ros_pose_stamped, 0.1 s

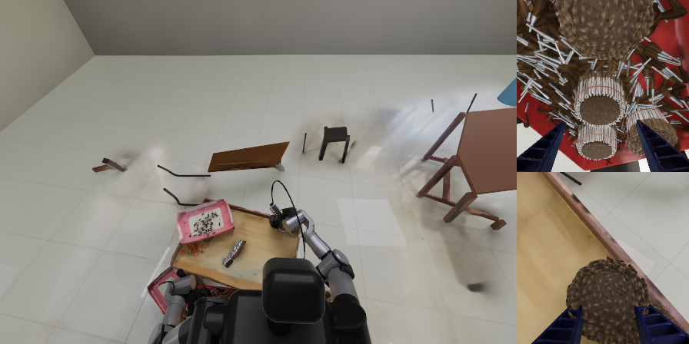R 559 -19 87, 44 36 -82, 63 -77 -1, 47. L 118 375 -107, -16 -22 -96, 86 -50 -3, 78. Camera -45 49 1302, 63 3 -77, 3 -100 -1
right_pose: {position: {x: 0.5588, y: -0.0193, z: 0.0866}, orientation: {x: -0.899, y: -0.320, z: -0.279, w: 0.103}}
right_gripper: {position: 0.0473}
left_pose: {position: {x: 0.1183, y: 0.3753, z: -0.1073}, orientation: {x: 0.857, y: 0.496, z: -0.125, w: 0.057}}
left_gripper: {position: 0.0784}

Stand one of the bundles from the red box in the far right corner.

right_pose: {position: {x: 0.5582, y: -0.0205, z: 0.0681}, orientation: {x: -0.899, y: -0.320, z: -0.280, w: 0.101}}
right_gripper: {position: 0.0030}
left_pose: {position: {x: 0.1146, y: 0.3715, z: -0.1243}, orientation: {x: 0.857, y: 0.496, z: -0.125, w: 0.057}}
left_gripper: {position: 0.0775}
